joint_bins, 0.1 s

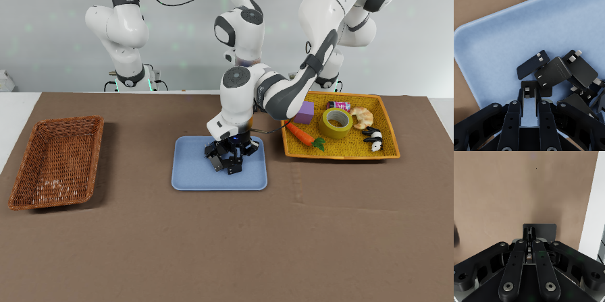R joints -31 -33 95 -131 38 129 132, 208 55 41, 7 -1 -100, -100 2 -7, 6. L joints -18 21 -33 -110 19 125 -38, 459 25 39, 0 7 -100, -29 -95 -7, 18. Camera 1033 -45 868, -58 3 -81, 2 100 2

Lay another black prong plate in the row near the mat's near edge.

126 128 131 128 129 130 128 0 128 129 128 127 128 129 128 50
